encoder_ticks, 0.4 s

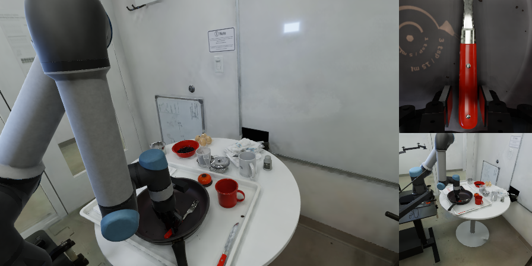R joints -215 -49 143 -184 -90 -34, 364 -95 32, 0 0 -100, -2 -100 0, 26. Camera 67 -510 611, 71 56 -43, 56 -82 -12
-403,1495,3674,-47,1025,1660,26

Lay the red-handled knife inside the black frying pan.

-433,1357,3681,85,1025,1621,26
